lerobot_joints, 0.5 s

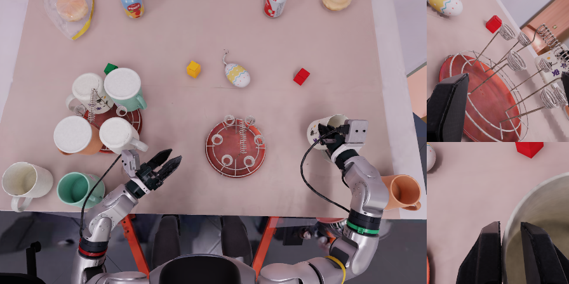R joints -24 -66 -14 13 67 55 17, 365 -321 134, 84 20 -50, 7 -96 -26, 12. L joints -5 41 4 -29 -93 36 -2, 290 76 146, 68 -73 -7, -48 -51 72, 54. Camera 137 -5 853, 26 -3 -97, -2 -100 2
{"right_j1.pos": -24.3, "right_j2.pos": -66.2, "right_j3.pos": -14.4, "right_j4.pos": 12.5, "right_j5.pos": 66.8, "right_j6.pos": 55.3, "right_j7.pos": 17.3, "right_grip.pos": 14, "left_j1.pos": -4.6, "left_j2.pos": 41.5, "left_j3.pos": 3.8, "left_j4.pos": -29.3, "left_j5.pos": -93.0, "left_j6.pos": 36.3, "left_j7.pos": -2.3, "left_grip.pos": 64}

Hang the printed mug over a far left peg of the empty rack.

{"right_j1.pos": -31.5, "right_j2.pos": -58.1, "right_j3.pos": -17.7, "right_j4.pos": 10.9, "right_j5.pos": 73.6, "right_j6.pos": 53.7, "right_j7.pos": 11.5, "right_grip.pos": 0, "left_j1.pos": -11.0, "left_j2.pos": 38.1, "left_j3.pos": 1.0, "left_j4.pos": -19.6, "left_j5.pos": -92.4, "left_j6.pos": 35.8, "left_j7.pos": -11.7, "left_grip.pos": 65}
